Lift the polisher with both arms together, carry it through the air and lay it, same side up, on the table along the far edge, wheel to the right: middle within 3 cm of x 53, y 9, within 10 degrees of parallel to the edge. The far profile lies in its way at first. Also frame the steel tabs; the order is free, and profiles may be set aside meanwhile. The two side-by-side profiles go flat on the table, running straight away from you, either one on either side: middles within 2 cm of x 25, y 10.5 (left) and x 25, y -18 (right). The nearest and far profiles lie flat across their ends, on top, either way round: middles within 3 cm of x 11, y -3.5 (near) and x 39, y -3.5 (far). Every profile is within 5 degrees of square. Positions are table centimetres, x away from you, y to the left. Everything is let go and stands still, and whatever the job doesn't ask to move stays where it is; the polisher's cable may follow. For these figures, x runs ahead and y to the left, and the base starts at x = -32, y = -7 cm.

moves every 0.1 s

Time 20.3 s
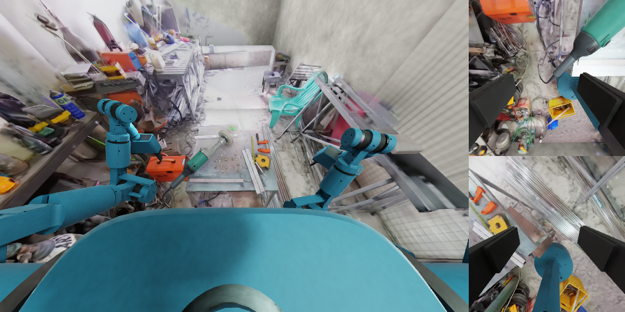C554 R609643331503596529574517435072e583636284 L397643347499600500600501499072e393625301 E500554

B504501506
R502499500 L499498500 B509501511
R502499500 L499498500 B513502516
B516502519
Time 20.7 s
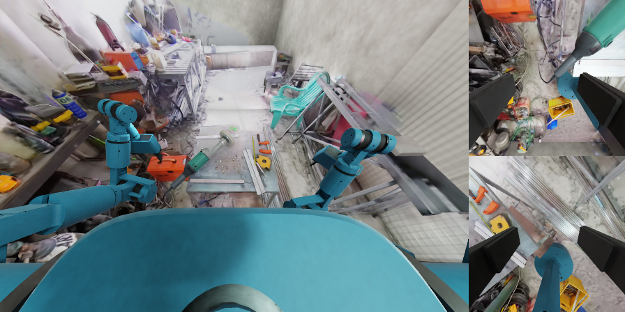C554 R609643332503596529575518436072e582636285 L396643347499600500600501500072e392625300 E500554

R502499500 B517502520
R502499501 B517503521
B517503521
B517503521
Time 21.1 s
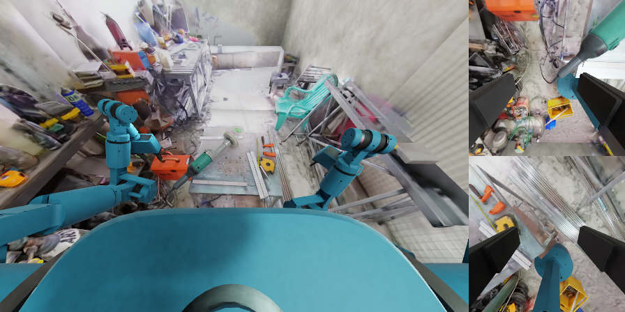C554 R606641336503596529575517436072e580634289 L394641350499600500600501500072e390623304 E500554

B517503521
B517502521
B517502521
B516502521
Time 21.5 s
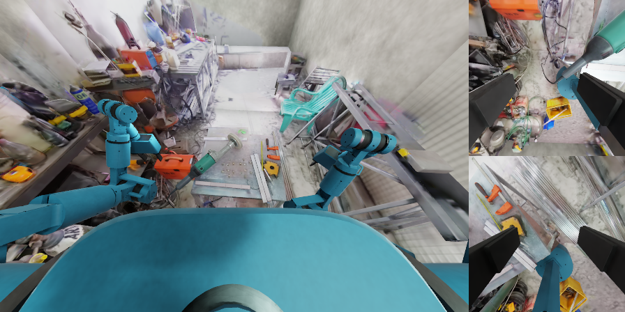C554 R603642334503596529575517436072e577635287 L391642348499600500600501500072e387624302 E500554

B516503521
B516503521
B517503521
B517503521
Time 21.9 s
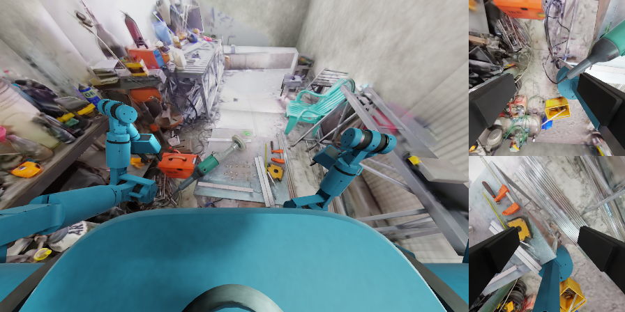C554 R609641337503596529575517436072e582634290 L396641350499600500600501500072e392623304 E500554

B517503521
B517503521
B517502521
B517502521
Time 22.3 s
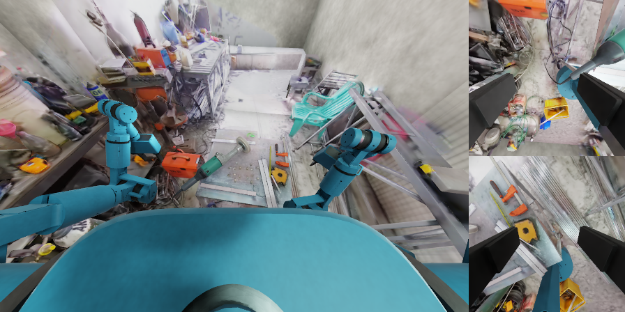C554 R603643337502596529575517437072e577636289 L391643349499600500600501501072e387625302 E500554

B517502521
B517503521
B517503521
B517503521
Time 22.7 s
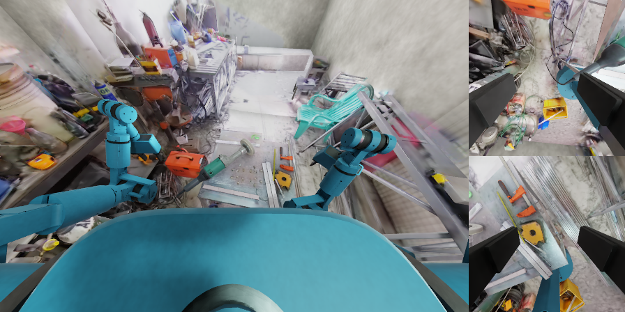C553 R607641336503596529575517436072e580634289 L394641350499600500600501500072e390623303 E500554

B517503521
B517502521
B517502521
B517502521
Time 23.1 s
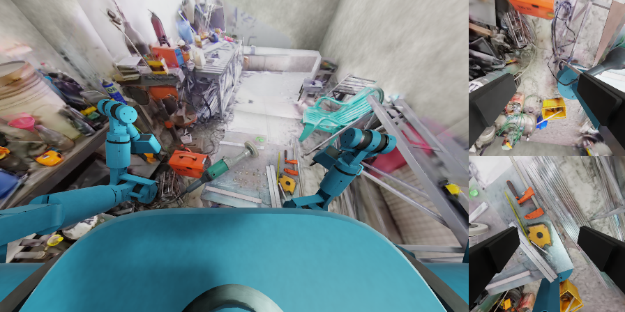C554 R602642335503596529575517436072e576635288 L389642348499600500600501500072e386624302 E500554

B517503522
B517503522
B517503521
B517502521
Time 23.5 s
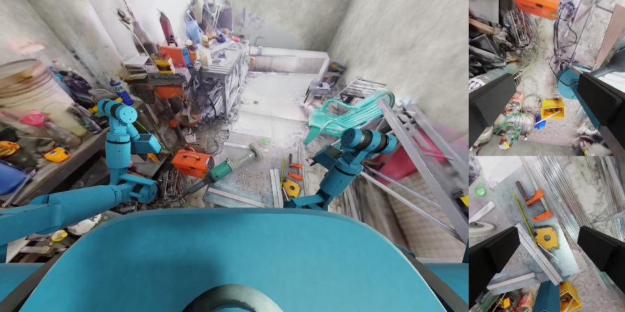C554 R604643333503596529574517436072e578636286 L392643349499600500600501499072e388625302 E500554

B517502521
B513502515
B508501510
B504501506
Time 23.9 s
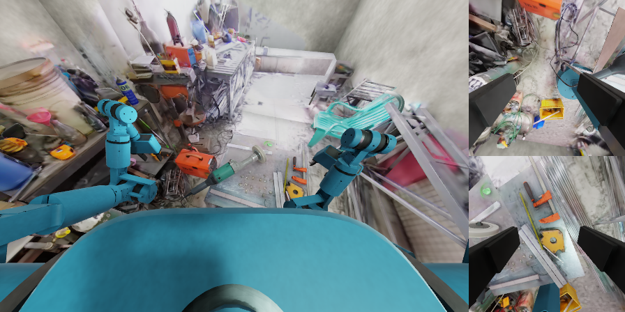C554 R604641335503596529575517436072e578634288 L392641350499600500600501500072e388623303 E500554

hold
hold
hold
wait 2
R496503505499502501500
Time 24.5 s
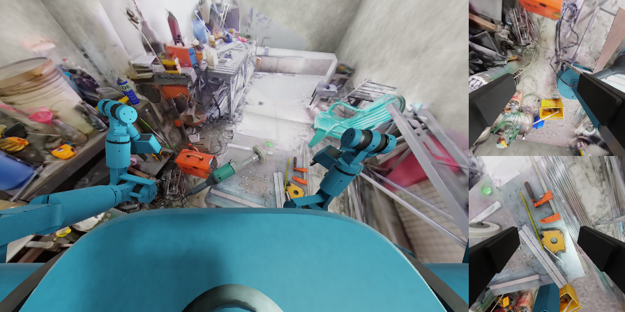C554 R604641335503596529574517435072e578634288 L392641350499600500600501500072e388623303 E500554

R493506510498505502500
R486512521497509505493
R481517530496512507493e495497503
R475521537495515509490e497494507
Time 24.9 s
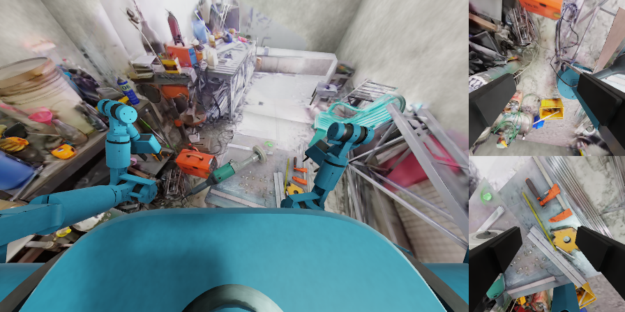C554 R598648346499597524560519423064e574632289 L392641350499600500600501500072e388623303 E500554

R473525542493518509492
R470526544493518510490
R470525544493518510493e497485518
R470525545493518510494e506485521
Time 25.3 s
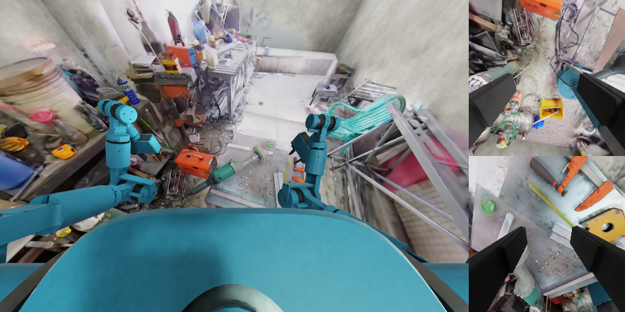C554 R585659365489598515533518407053e571626296 L392641350499600500600501500072e388623303 E500554

R472526545493518510500
R472525545493519510500
R471524545494518510500
R471525545494518510500e518475528
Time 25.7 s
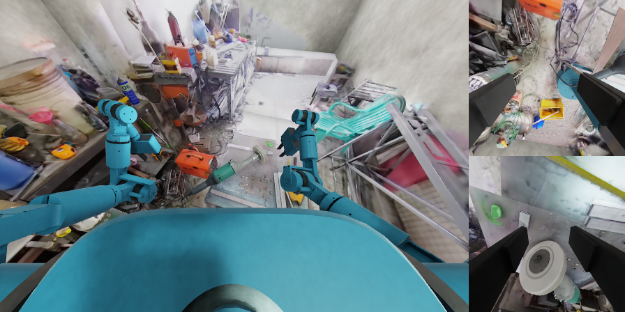C554 R571671386478597510502511401050e573616307 L392641350499600500600501500072e388623303 E500554

R472524545493518510500e525469531
R479521539494516508500
R480517532495513507500
R486510523497509505500
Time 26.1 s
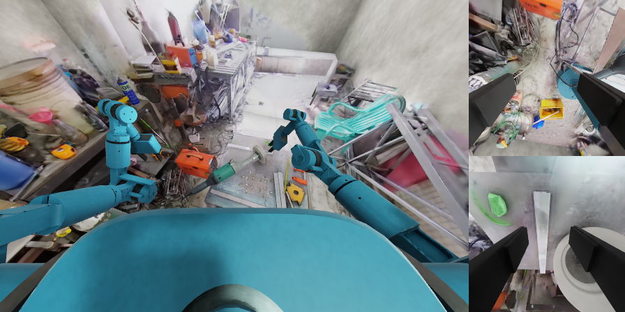C554 R561680402468594509478502402050e582602319 L392641350499600500600501500072e388623303 E500554

R493504513498505503500
R498503506499502501500
R503504502 L500502501
hold
